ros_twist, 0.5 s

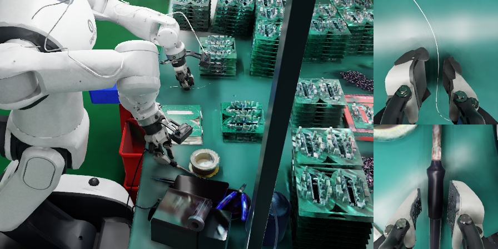R 334 -51 15, 40 -26 -88, -54 -84 0, 28. L 381 372 12, 29 -1 -96, -3 -100 0, 14. Camera 428 -1014 981, -3 76 -65, 100 4 0

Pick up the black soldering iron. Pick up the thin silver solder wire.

right_twist: {linear: {x: 0.001, y: 0.000, z: 0.000}, angular: {x: 0.00, y: -0.01, z: 0.00}}
right_gripper: {position: 0.000}
left_twist: {linear: {x: 0.000, y: 0.002, z: -0.002}, angular: {x: 0.00, y: 0.00, z: 0.00}}
left_gripper: {position: 0.000}
